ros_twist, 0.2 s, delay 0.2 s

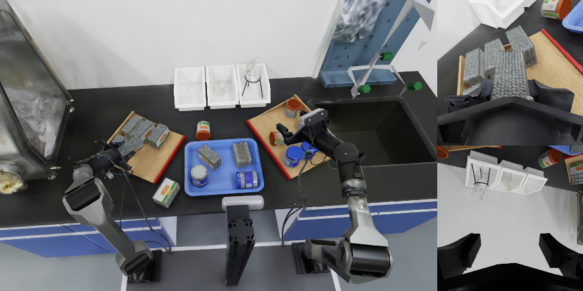R 362 -228 347, 84 43 -32, -46 89 -1, 84. L 437 396 111, 73 -41 -55, -64 -68 -34, 45. Camera -174 33 1032, 55 -2 -83, -5 -100 -1

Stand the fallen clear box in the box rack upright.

right_twist: {linear: {x: 0.000, y: 0.000, z: 0.000}, angular: {x: 0.00, y: 0.00, z: 0.00}}
right_gripper: {position: 0.085}
left_twist: {linear: {x: 0.005, y: 0.020, z: -0.001}, angular: {x: -0.48, y: 0.16, z: 0.37}}
left_gripper: {position: 0.028}
